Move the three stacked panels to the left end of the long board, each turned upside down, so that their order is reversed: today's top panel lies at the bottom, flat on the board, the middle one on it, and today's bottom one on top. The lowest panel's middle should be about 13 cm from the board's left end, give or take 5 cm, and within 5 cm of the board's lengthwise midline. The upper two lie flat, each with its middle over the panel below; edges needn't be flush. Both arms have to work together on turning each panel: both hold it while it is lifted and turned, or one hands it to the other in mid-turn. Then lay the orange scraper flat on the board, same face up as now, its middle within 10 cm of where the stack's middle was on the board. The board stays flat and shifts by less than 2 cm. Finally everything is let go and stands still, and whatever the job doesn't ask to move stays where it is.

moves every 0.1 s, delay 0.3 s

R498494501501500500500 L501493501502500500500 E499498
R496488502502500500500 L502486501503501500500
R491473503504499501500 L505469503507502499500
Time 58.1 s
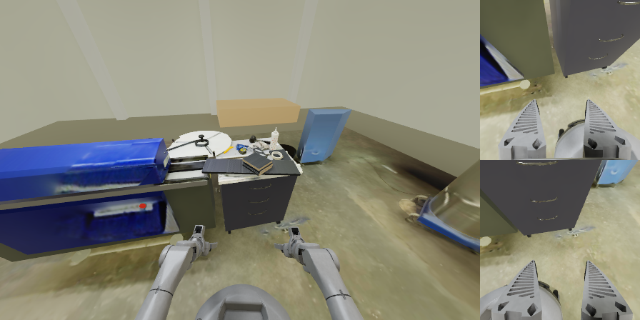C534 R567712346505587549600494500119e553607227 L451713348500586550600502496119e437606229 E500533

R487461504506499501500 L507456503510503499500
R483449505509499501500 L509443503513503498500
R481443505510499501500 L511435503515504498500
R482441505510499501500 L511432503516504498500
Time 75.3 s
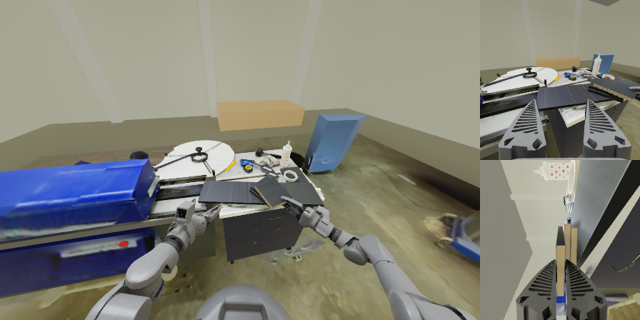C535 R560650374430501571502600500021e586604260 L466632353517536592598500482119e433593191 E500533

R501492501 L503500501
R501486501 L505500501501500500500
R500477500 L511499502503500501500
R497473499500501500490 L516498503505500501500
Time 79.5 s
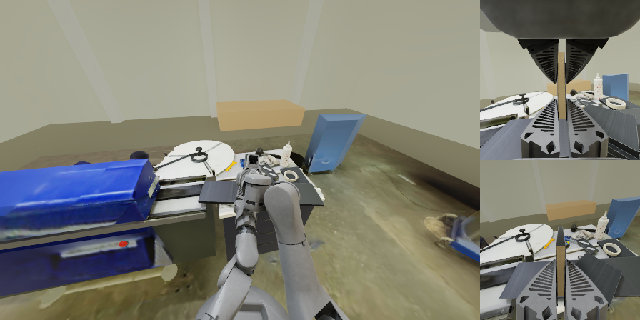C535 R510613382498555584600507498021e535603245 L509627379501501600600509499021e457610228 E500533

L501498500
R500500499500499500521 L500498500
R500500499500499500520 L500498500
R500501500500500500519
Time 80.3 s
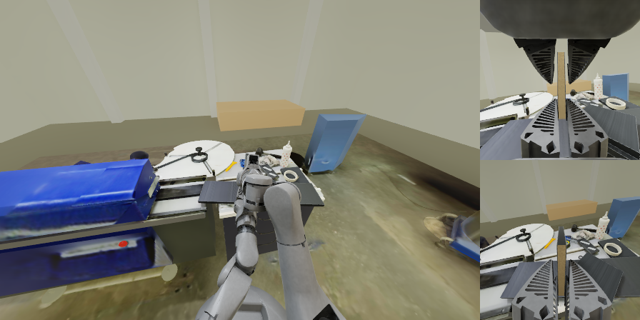C535 R510614382498555583600508498039e534603244 L509627379501501600600509499021e455610229 E500533

R501484469500500499511
R504486470500500500511e491496475 L498502500499500497490
R507489474500500500506e504503485 L496503499499500494490
R514499480500498499500 L492505498500500487490
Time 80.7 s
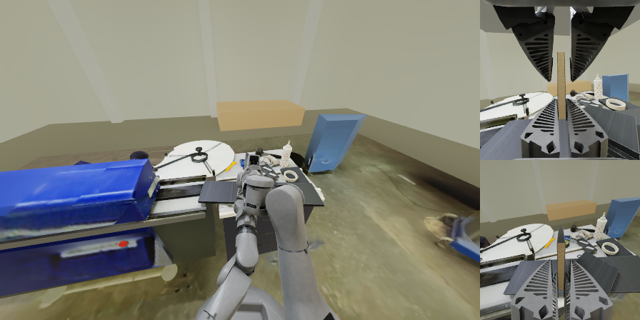C535 R510609375498555584600507498049e533602241 L510626379501500600600509499021e454610229 E500533

R529507488501498496500 L490506497500500481490
R540515491501499495500 L486512495500500474490
R542517491501498494500 L483514494500500469490
R538518494500497495500 L479516493500500466490
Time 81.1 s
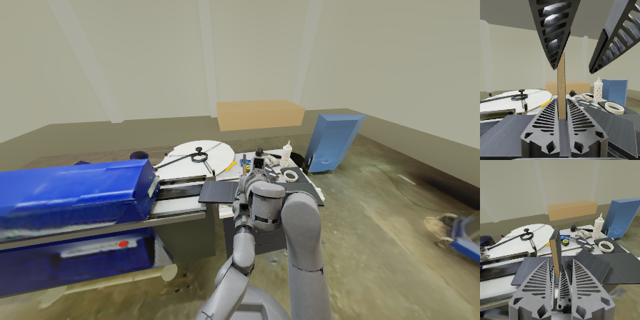C534 R517607371498554584600506499054e537603239 L505628383503501600599487498021e451608232 E500533

R534518498500497496500 L480516493500501464490
R525519509499495497500 L478519493500500464490
R519521519498494497500 L478521493499500465490
R511523535497492497500e526502535 L477524493499500465490
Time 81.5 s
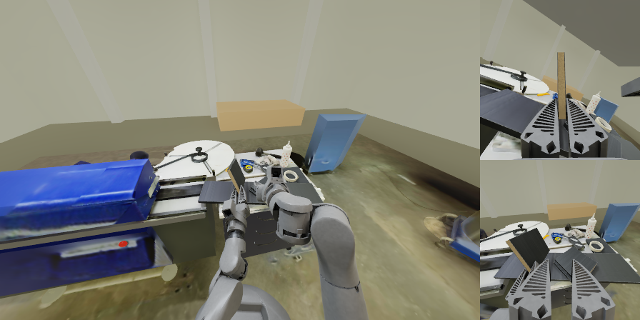C534 R531614369498554584600500503054e551608238 L496635381504502600580440498021e451608229 E500533

R505523546496491498500 L478527493500501465490
R506523552496491498500 L481530493499502466490
R505523554496491498500 L483529493499502467490
R507523556496491498500e545482557 L488523494499502474490
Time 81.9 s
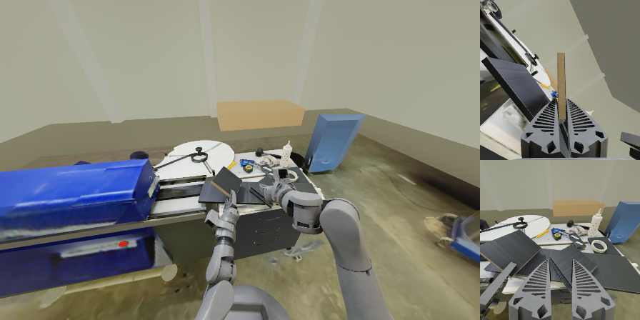C534 R534625382489559580599499515054e564607249 L485645379504501600540408499021e449607226 E500533

R505522555496491498500e544476556 L491520495499502479490
R512517551497493497500 L496513497500502486490
R510513545498494498500 L499509499500502491490
R507507532499496498500 L502503501500501495490
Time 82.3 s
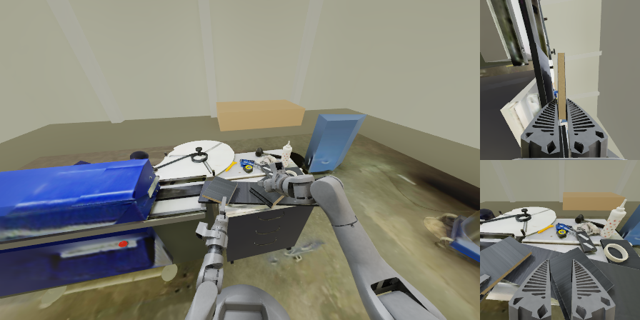C534 R535635399480565573596499527054e575603265 L479653377505501600508400501021e447607226 E500533

R506502522 L502501501
R503499511 L503499501
R501499504e506495505 L503499501
Re506496503 L503500501e494500503
